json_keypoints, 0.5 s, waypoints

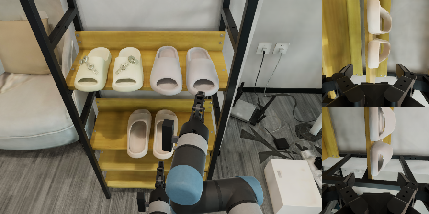R 653 -100 880, 97 -20 -14, 14 0 99, 85. L 643 16 513, 99 -2 -14, 14 2 99, 85. Camera 151 -9 1401, 69 3 -72, 4 -100 -1
{"right": {"points": [537.1, -76.0, 896.8, 645.9, -100.6, 828.4, 660.8, -100.3, 931.9]}, "left": {"points": [524.1, 17.9, 529.9, 650.2, 16.9, 565.1, 635.6, 15.2, 461.4]}}

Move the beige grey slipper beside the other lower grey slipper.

{"done": true}
